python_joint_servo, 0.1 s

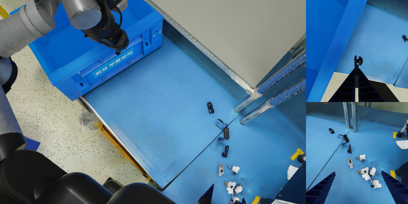R joints 47 -23 14 -143 -4 29 -86, 249 -218 105, 82 13 -56, 17 -98 2, 103. L joints -51 78 -24 -98 88 93 52, 411 324 267, 20 -12 -97, 11 -98 14, 7. Camera 166 25 1012, 21 15 -97, 56 -83 0
right.servo_j([0.828, -0.396, 0.249, -2.499, -0.071, 0.513, -1.496])
right.gripper.move(0.103)
left.servo_j([-0.886, 1.368, -0.419, -1.712, 1.530, 1.621, 0.901])
left.gripper.move(0.007)

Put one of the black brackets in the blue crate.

left.servo_j([-0.892, 1.398, -0.410, -1.620, 1.535, 1.636, 0.981])
left.gripper.move(0.000)
